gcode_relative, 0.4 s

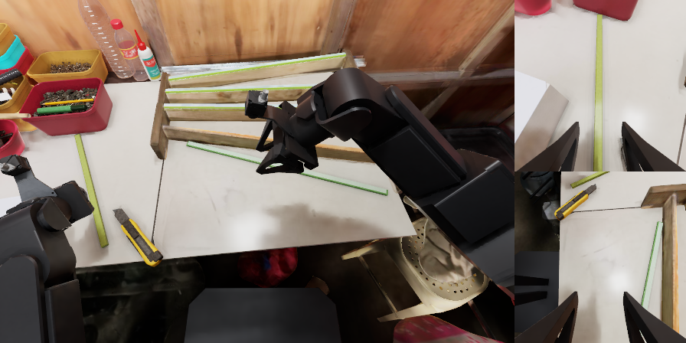R 452 13 197, -1 64 -77, 100 1 0, 46. L 419 409 100, 62 36 -70, 52 -86 1, 42. Base. Camera 219 25 535, 52 0 -85, 0 -100 0

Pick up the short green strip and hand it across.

T1 G91 G1 X0.0 Y0.0 Z0.0 A0.0 B0.0 C0.0 S46.6
T2 G91 G1 X15.1 Y6.9 Z-46.8 A0.9 B-0.4 C0.1 S41.7
